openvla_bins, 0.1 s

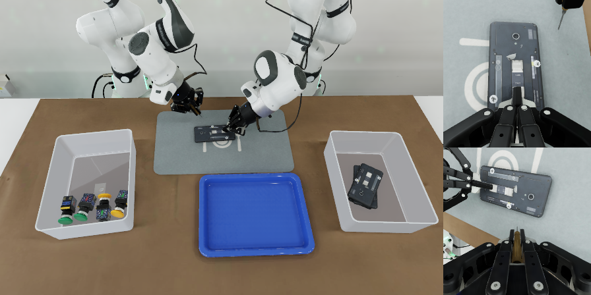R -91 -135 1051, 40 44 80, -87 45 19, 11. L 18 -68 1067, -63 42 65, -7 -87 49, 0. Camera 853, 2 -58 -81

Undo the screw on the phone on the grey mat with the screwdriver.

127 127 129 129 133 130 0 128 128 128 128 128 128 0
